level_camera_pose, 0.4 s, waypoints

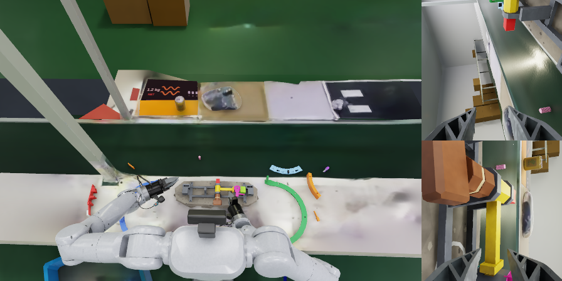R 67 1216 435, -22 37 90, 0 -93 38, 22. L -200 1158 505, 85 14 51, -17 99 1, 28. Camera 1317, -2 85 53, 100 2 0
R517804359478537590500407538022 L450789376585514551483599501028

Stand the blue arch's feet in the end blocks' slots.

R517804359478537590500408538022 L448790375585516551481598501027
